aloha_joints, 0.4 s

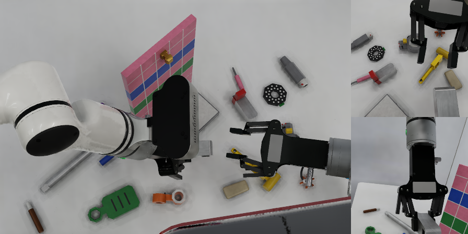R joints 6 88 -138 -67 -17 -49 26, 282 -76 184, 36 89 -27, 92 -30 24, 33. L joints -58 -85 149 95 -71 -46 29, 292 12 163, 8 -45 -89, -98 12 -15, 24. Camera 100 55 831, 35 -6 -93, -16 -99 0
[-1.014, -1.483, 2.594, 1.663, -1.234, -0.800, 0.502, 0.39, 0.096, 1.529, -2.411, -1.175, -0.298, -0.859, 0.451, 0.54]

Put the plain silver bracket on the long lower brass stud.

[-1.138, -1.539, 2.554, 1.496, -1.437, -0.945, 0.474, 0.00, 0.066, 1.626, -2.322, -1.047, -0.353, -0.969, 0.130, 0.54]
